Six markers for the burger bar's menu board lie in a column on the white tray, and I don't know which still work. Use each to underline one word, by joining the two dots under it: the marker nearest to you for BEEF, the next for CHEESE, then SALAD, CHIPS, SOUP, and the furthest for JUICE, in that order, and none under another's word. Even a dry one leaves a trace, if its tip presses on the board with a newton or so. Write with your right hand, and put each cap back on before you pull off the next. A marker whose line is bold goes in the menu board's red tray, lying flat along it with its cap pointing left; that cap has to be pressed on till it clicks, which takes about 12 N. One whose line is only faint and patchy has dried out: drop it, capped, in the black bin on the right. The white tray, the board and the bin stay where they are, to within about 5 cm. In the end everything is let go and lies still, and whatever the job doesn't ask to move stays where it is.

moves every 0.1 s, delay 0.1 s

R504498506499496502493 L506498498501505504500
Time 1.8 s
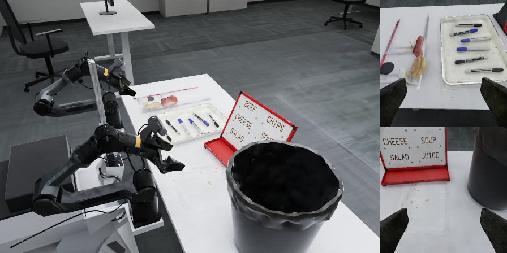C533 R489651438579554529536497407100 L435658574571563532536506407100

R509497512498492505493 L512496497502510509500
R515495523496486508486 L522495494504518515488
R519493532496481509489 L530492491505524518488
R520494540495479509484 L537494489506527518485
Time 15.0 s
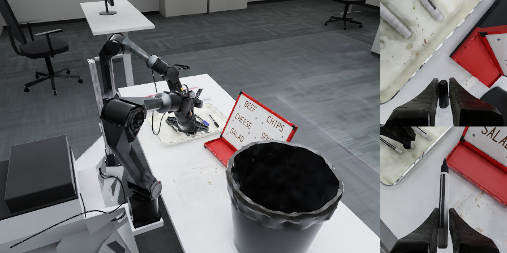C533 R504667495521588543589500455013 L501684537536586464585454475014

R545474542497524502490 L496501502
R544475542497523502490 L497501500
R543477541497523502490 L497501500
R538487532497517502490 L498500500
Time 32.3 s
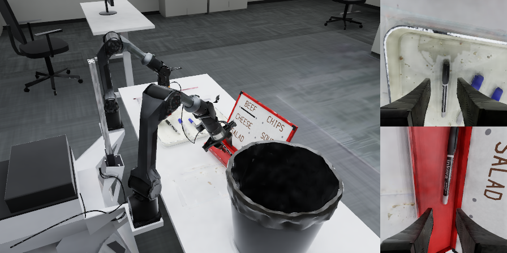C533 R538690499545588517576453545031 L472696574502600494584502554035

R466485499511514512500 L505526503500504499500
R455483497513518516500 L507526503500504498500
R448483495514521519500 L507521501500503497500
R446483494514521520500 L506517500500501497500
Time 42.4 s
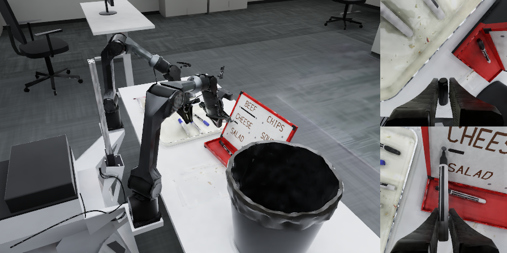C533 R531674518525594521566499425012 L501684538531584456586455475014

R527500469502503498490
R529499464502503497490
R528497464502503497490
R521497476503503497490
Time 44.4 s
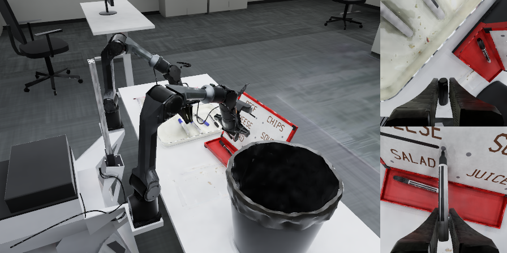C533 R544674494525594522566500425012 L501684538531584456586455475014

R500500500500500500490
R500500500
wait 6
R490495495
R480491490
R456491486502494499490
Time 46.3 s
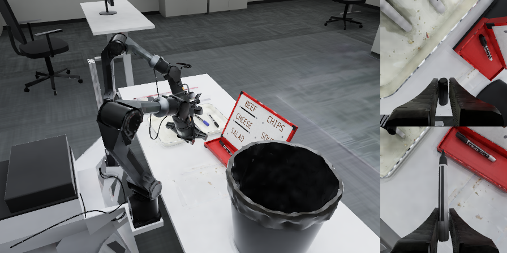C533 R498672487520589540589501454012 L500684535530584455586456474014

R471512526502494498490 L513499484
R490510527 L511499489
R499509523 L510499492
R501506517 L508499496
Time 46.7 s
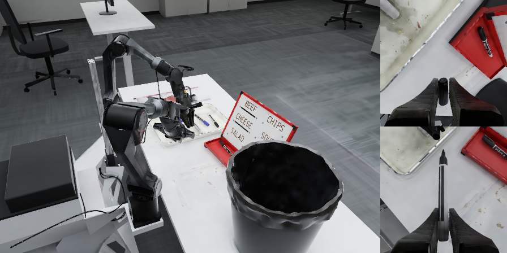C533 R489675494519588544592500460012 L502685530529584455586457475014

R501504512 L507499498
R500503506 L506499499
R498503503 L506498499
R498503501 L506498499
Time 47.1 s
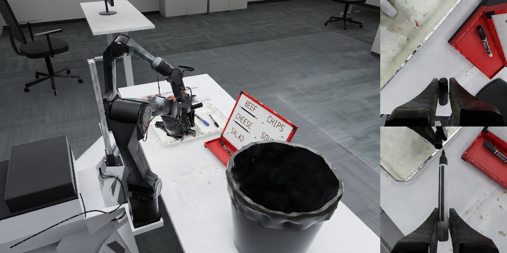C533 R490676498519588544592500460012 L502685529529584455586457475014

R498502501 L506498500
R498502501 L505499500
R498502500 L503500500
R498502500
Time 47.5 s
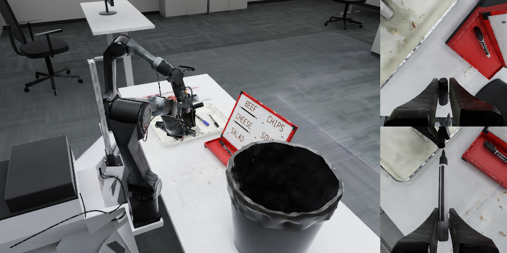C533 R490676498519588544592500460012 L504684529530584456586456475014

R498501500
hold
hold
hold
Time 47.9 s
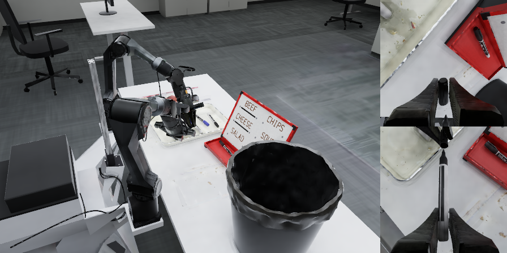C533 R490676498519588544592499461012 L504684529531584456586456475014

hold
L497497501
L495494501
L495494499
L494494497
L493495494
L493496493
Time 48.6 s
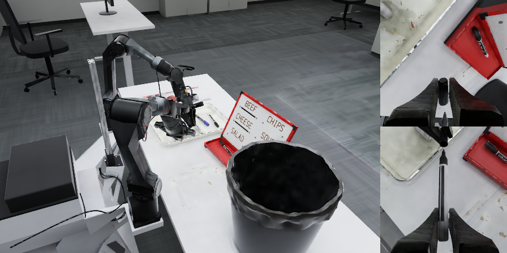C533 R490676498519588544592500461012 L504683529531584457586455475014

L493497492
L492497491
R501501500 L492497490
L492496490
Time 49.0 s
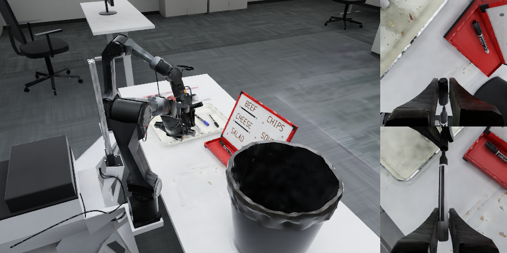C533 R490677498519588544592500461012 L503682526531584456586455474014

R502501503 L492497489
R502501506 L493497490
R503499509501499500490 L492497491498500501490
R503496510503499500490 L491497491497501502490
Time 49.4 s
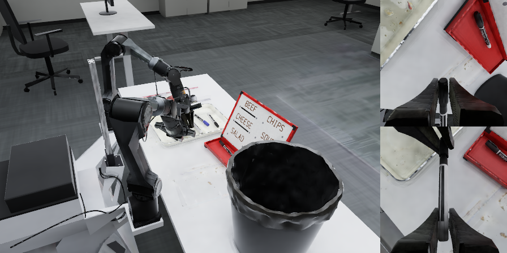C533 R490677499519588543592500461012 L501682523530585456586456473014

R503495509503499499490 L492497493497501502490
R503493510504499499490 L491496491497501502490
R504491513505499498490 L489496489496502503490
R504491513506499498490 L489496489496502503490
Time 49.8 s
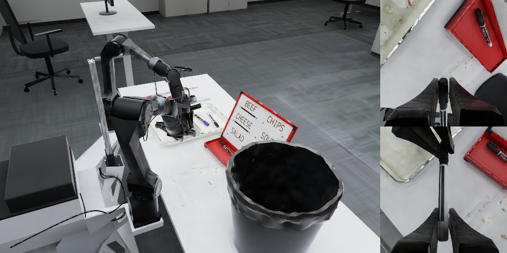C533 R490678500518588544592500461012 L501682522530585456586456473014

R505489515507499498490 L487496487496502504490
R505488517508499497490 L485495484495503505490
R506487518508499497490 L485495483495503505490
R506485520509499497490 L482494481494504505490
R507484522511499497490 L480494478494505506490
R507483522511499497490 L479494477494505506490
R507481524512499496490 L477493474493506507490
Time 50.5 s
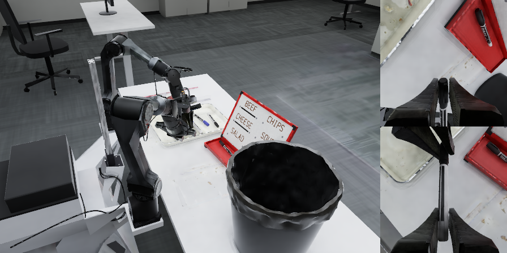C533 R490678500518588544592500462012 L501682522530585456586456473014

R508479526513499496490 L474493471492507508490
R508479527513499496490 L474493471492507508490
R509477529514499496490 L471492468492508508490
R509475531516499495490 L469492465491509509490
R509475531516499495490 L468492465491509509490
R510473532517499494490 L466491464490509510490
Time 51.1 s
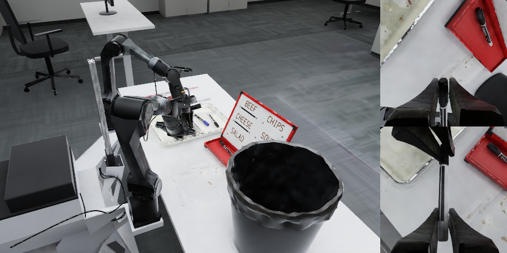C533 R490678500518588544592500462012 L500682522529585456586456473014

R510471534518499494490 L464490461490510511490
R510470535518499494490 L463490460490510511490
R511468536519499494490 L461490458489511512490
R500500500500500500490 L500500500500500500490
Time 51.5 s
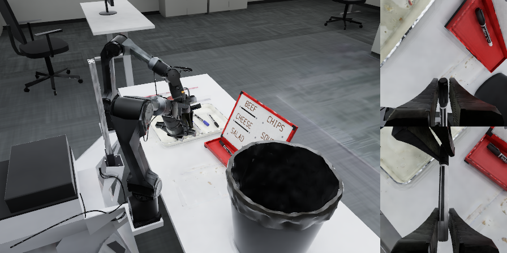C533 R490678501518588545592500462012 L500682522530585456586456473014

hold
R501498503 L497499495
R501497503 L496499495
R501499501500500500508 L498499497499500501523
R500500499 L500499500500500500523
R499498492499499500500 L498494506499500500518
R497496486 L497490514
R511495487493491495500 L494490530501496504500
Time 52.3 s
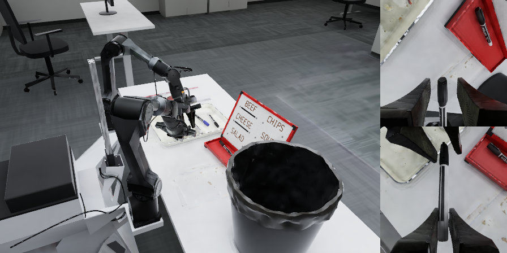C533 R490678500518588545593500463012 L501681522530585456586456474035

R526495492487483490500 L491490542503492506500
R539495500483477487500 L487503554507485512500
R544496505482475486500 L485514560510478516500
R545497506481475487500 L483522563511474519500
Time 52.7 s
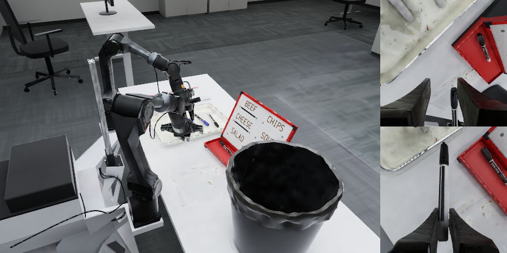C533 R498677498520591536597486481012 L499680536528589464591464481035

R545497506481474486500 L482526565512472520500
R546497505481474486500 L481529565512472521500
R547497505481474485500 L481529565512472521500
R548500504480474485500 L482525558510475518500
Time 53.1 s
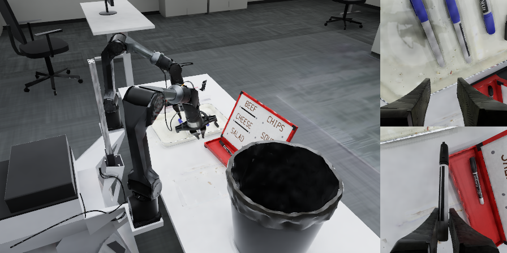C533 R513677501524594524595472514012 L495688557517597484598484506035

R548504504480474485500 L483522551509478516500
R537520502485481489500 L486516539507483513500
R525534500490488493500 L488513531506486511500
R520537495495495497500 L490508521504491508500
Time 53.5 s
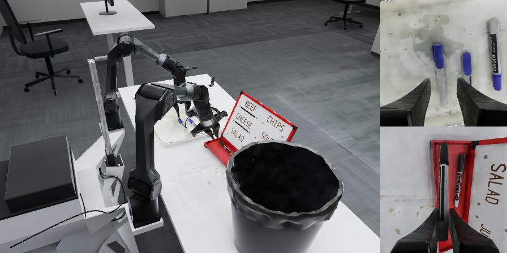C533 R526681503532594513583465544012 L492695572505600497596496528035

R520535491498498499500 L491506515502493506500
R523530487 L493503508501496505500
R523527487 L494502505500498504500
R520529490 L494501503500499503500
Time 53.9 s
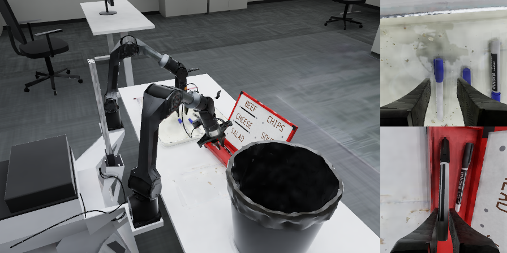C533 R532691501534593513581465547013 L491697576500600500594500534035

R516531492 L494501502
R512529493 L494501502
R509526494 L494500502
R506520494 L494500502
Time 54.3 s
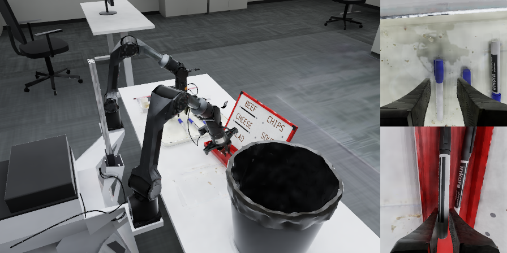C533 R538699500534593514581463546013 L491697576500600500594500534035

R503516494 L496500501
R501511494 L498501500
R500507493 L499500500
R500505493498499500514 L499500500
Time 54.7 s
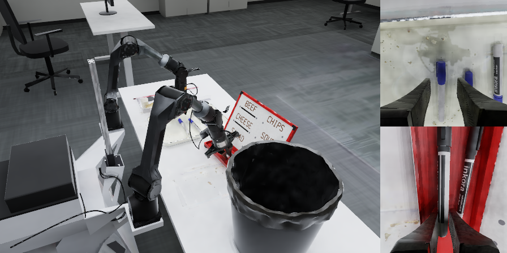C533 R539703500534593513581464546013 L490697577498600500594502534035

R500504493498499500509
R500504494
R501502496
R501502496
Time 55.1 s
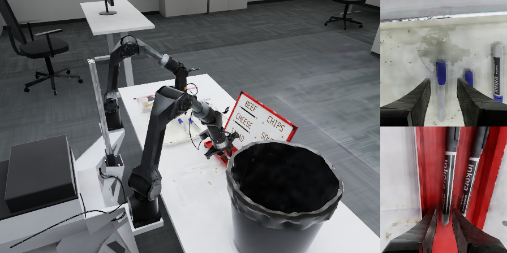C533 R539704499534593513581464547022 L490697577498600500594502534035

R500501497
R500501497
R498496496
R496490495
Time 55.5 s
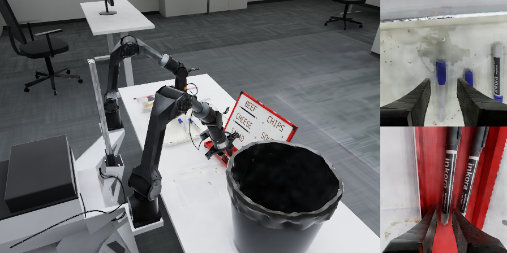C533 R539704499534593513581464547022 L490697577498600500594502534035

R491476493499501501505
R487463492499501501505
R486457494501501500508
R485459496501501500506
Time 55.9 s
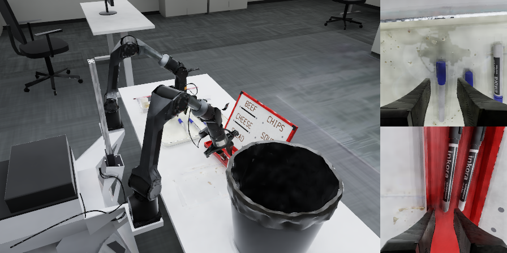C533 R538698495534594510581466548027 L490697577498600500594502534035

R489472500
R492484502
R495490504
R496491505
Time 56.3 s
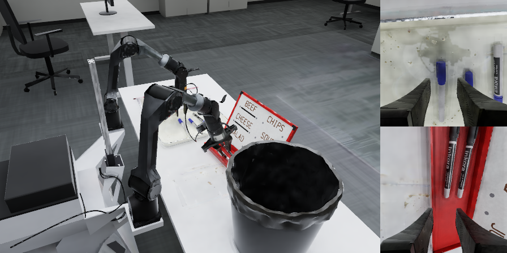C533 R535691493534594509581466548031 L490697577498600500594502534035

R497491506
R498493505
R499495504
R500496503
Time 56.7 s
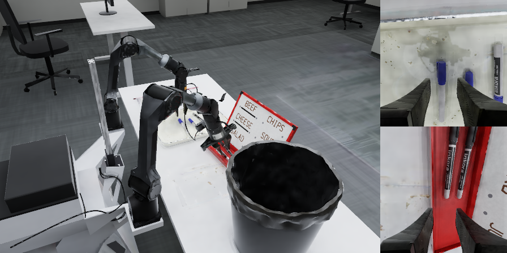C533 R534690494533594510581466547031 L490697577498600500594502534035

R501498502
hold
hold
hold
